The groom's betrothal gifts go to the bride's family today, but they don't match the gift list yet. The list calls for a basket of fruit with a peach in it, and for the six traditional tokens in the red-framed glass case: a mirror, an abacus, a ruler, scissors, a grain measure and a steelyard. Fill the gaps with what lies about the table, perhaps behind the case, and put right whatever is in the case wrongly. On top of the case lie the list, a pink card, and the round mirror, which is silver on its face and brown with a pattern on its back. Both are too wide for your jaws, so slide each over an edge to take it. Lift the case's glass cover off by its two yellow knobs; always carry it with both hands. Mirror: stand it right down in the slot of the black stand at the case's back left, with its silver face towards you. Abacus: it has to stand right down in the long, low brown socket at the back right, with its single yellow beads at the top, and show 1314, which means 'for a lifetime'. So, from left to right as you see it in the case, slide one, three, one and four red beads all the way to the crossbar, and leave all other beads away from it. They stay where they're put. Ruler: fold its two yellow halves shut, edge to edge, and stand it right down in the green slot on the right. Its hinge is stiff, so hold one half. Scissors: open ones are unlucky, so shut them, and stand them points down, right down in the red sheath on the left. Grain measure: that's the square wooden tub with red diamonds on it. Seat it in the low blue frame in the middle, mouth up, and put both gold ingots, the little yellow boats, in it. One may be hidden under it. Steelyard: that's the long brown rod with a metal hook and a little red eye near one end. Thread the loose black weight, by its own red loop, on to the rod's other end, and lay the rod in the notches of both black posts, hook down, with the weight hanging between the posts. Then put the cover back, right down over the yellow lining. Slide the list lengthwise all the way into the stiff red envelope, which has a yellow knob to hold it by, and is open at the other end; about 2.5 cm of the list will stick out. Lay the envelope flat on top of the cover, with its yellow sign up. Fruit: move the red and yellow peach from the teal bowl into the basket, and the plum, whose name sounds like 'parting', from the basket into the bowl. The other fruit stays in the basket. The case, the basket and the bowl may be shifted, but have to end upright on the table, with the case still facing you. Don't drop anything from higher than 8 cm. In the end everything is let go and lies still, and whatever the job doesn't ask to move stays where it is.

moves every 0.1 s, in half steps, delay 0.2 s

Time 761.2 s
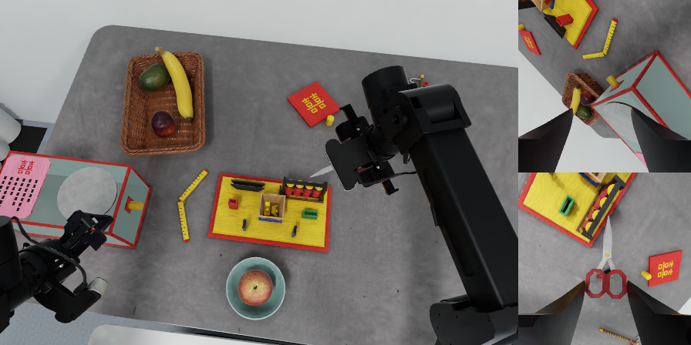C568 R544652318489597520458477588045 L431642282524577559428555458062

R440470507521468473490
R440466507523470473490
R438464503523470473490
R436462503523470473490
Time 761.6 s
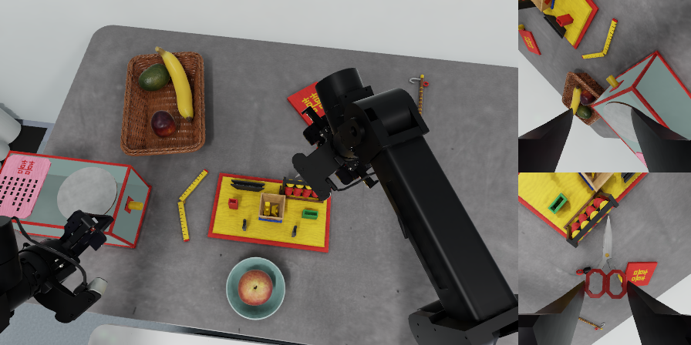C568 R531647320501595532435476572045 L431642282524577559428555458062

R436458499523472473490
R437458495523472473490
R461470494516482482490
R463468492516484484490
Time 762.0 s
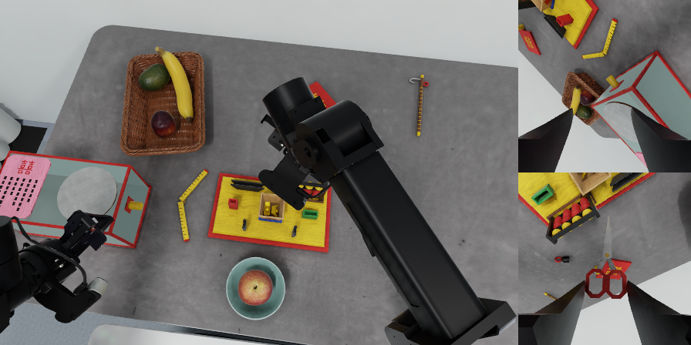C568 R518641320509588546419479555045 L431642282524577559428555458062

R455460493522482481490
R453464491518482484490
R450464488518482484490
R452460485520482482490
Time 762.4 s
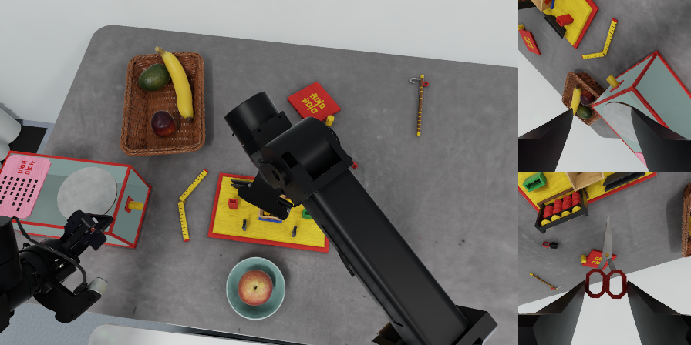C568 R511637318512583555412484544045 L431642282524577559428555458062

R454462483520484484490
R449470478520484484490
R447474476524484481490
R453474477522484485490
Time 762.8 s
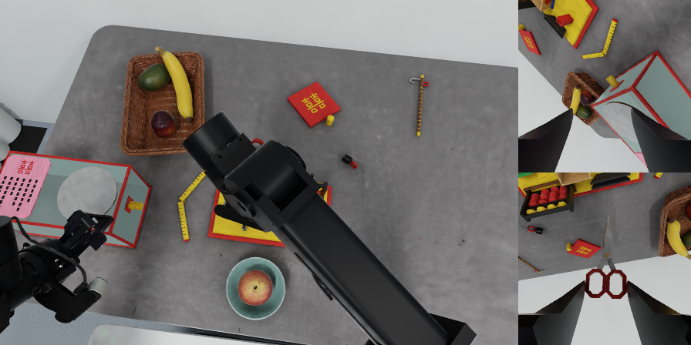C568 R500631314513575565405490530045 L431642282524577559428555458062

R451480474523484489490
R452488471527486487490
R450492470525486487490
R468516482517492494490
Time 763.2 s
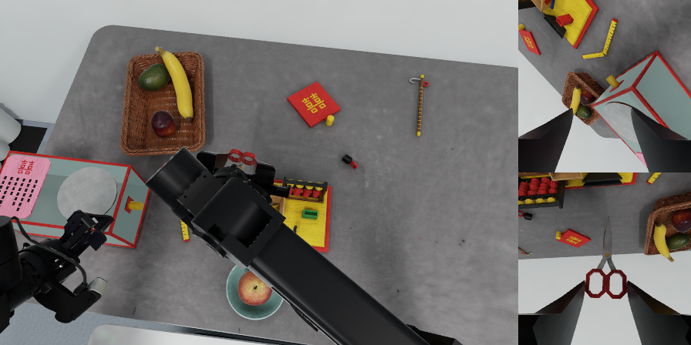C568 R490631309513565575402497519045 L431642282524577559428555458062

R492538497512498501490
R500548504508502503490
R496524504508502503490
R498514504508502503490
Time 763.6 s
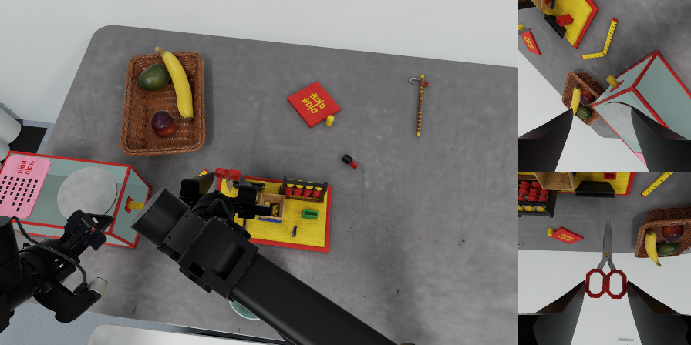C568 R485638305512560579401502513045 L431642282524577559428555458062

R500516502506502503490
R498520502
R498512502504500504490
R496504502504500504490
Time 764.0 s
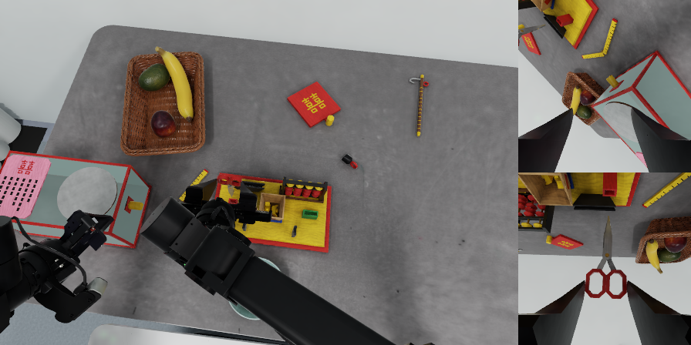C568 R485647305512559580401502514045 L431642282524577559428555458062

R498502502
R498500502
R498504502
R498502502
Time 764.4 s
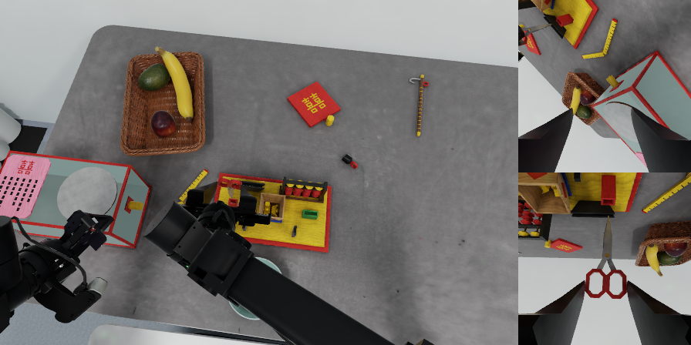C568 R485651305512558580401501514045 L431642282524577559428555458062

R498502502
R498504502
hold
R498494502
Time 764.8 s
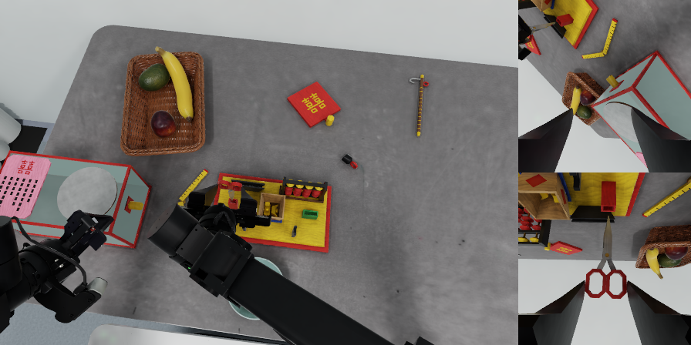C568 R485654305512558580401501514045 L431642282524577559428555458062

R498492502
R500494502
R500494502
R500494502
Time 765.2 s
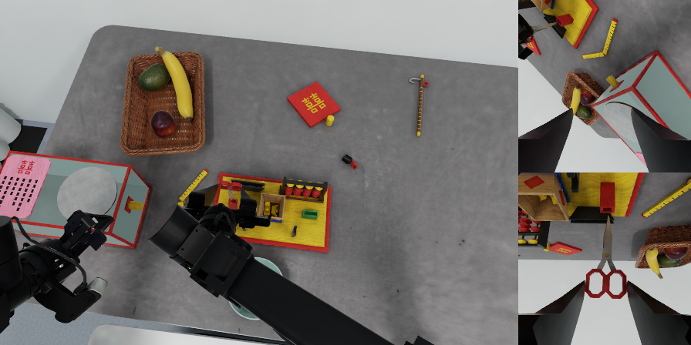C568 R485654305511558581401501514045 L431642282524577559428555458062

R502494500
R502494500
R500496500
hold
hold
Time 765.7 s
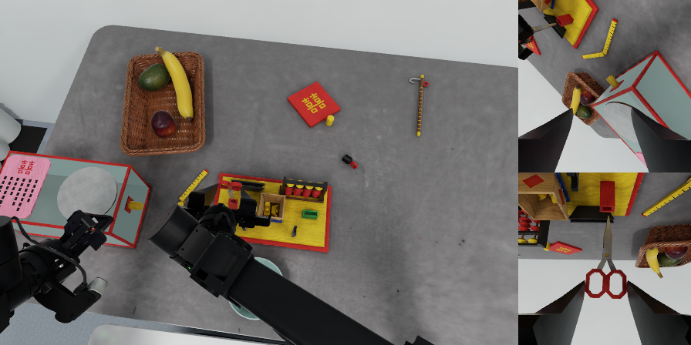C568 R485654305512558581401500514045 L431642282524577559428555458062

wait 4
R498500498500500496490
R498504496501498492490
R498504496499498492490
R498510496
R500518500
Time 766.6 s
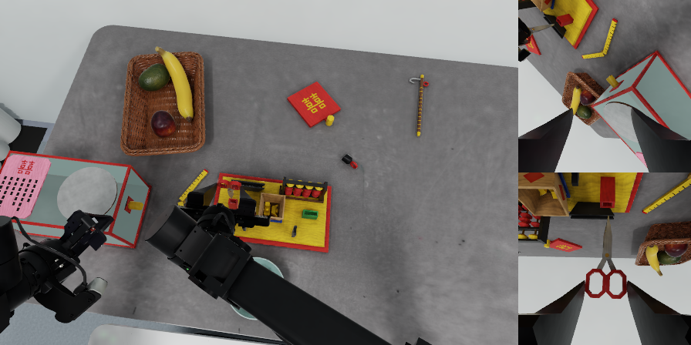C568 R484652305512557582401501514045 L431642282524577559428555458062

R500524500
R500530500
R500532500
R498534500
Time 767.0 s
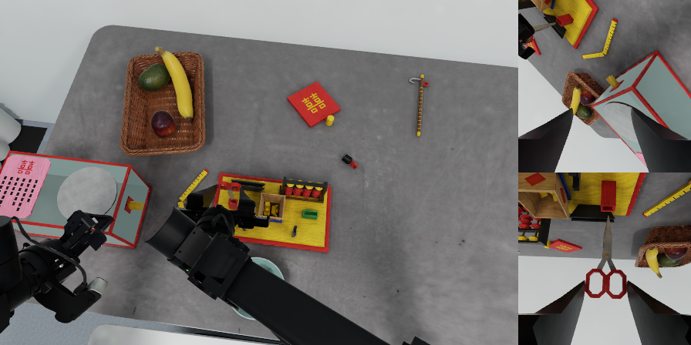C568 R484654305513557581401503513045 L431642282524577559428555458062

R498538502
R498528502
R500526500
R500526500
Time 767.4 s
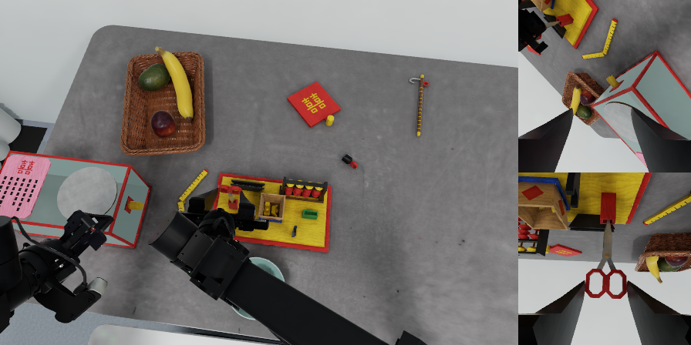C568 R484659305513557581401503513045 L431642282524577559428555458062

R500528500
R500520502
R500520502
R502522500
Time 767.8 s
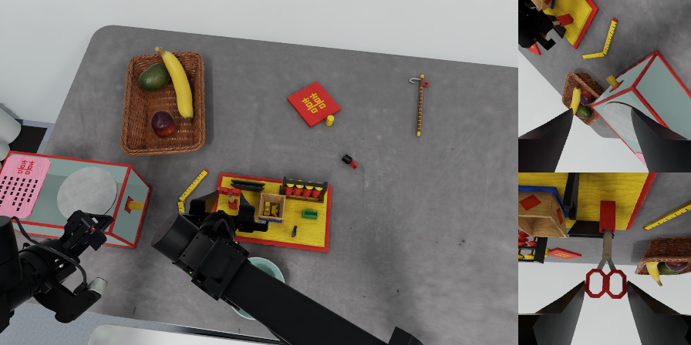C568 R484662305513557581401503513045 L431642282524577559428555458062

R502528500
R500526502
R500520502
R500514502
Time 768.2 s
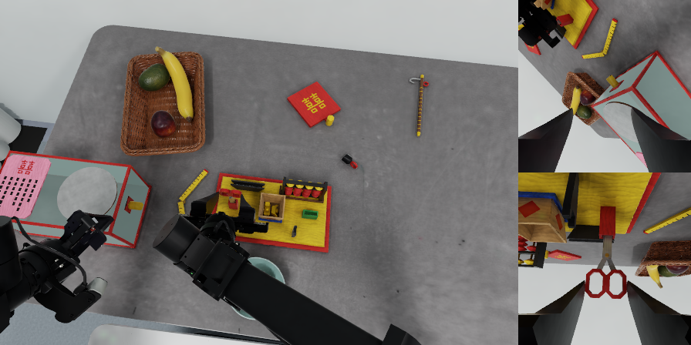C568 R484664305513557581401503513045 L431642282524577559428555458062

R500510500
R500510500
R500510500
R500510500
R502510500
R502506502
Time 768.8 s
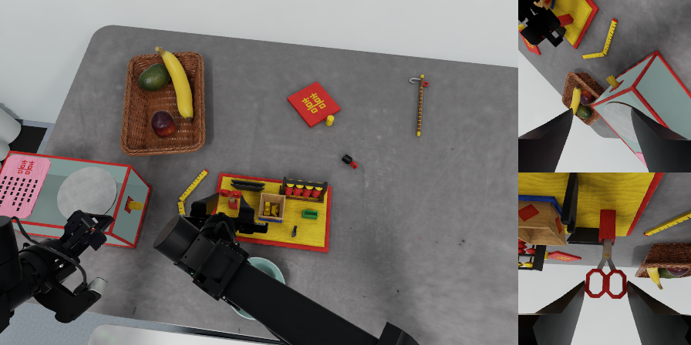C568 R484665305513557581401504513045 L431642282524577559428555458062

hold
hold
hold
hold
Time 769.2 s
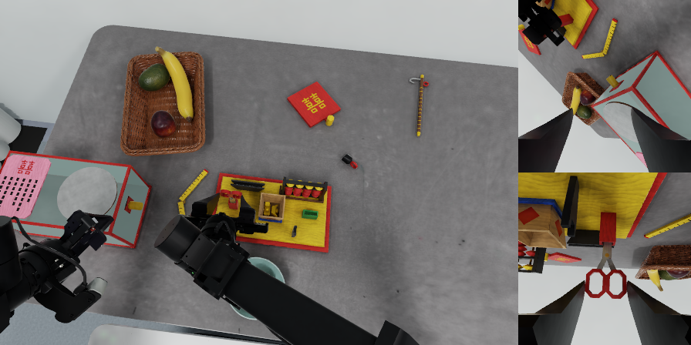C568 R484666305513557581401504513045 L431642282524577559428555458062

hold
R500500500500500500514
R500500500500500500512
R500500500500500500508
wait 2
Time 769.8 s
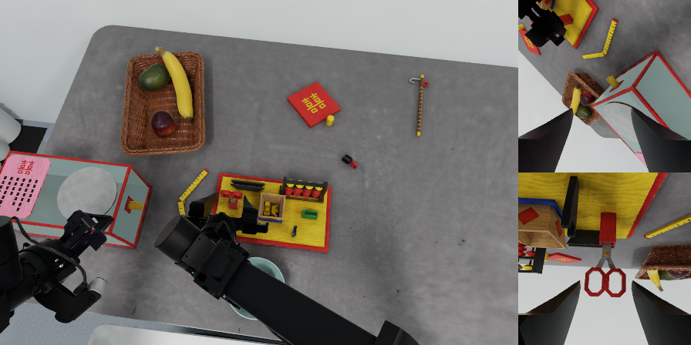C568 R484666305513557581401504513056 L431642282524577559428555458062

hold
R500486480 L509514509492504503467
R499470460 L518528518485508506467
R522458463496504502500 L529544525479512512480
R544450481495510507500 L535552528478514517500
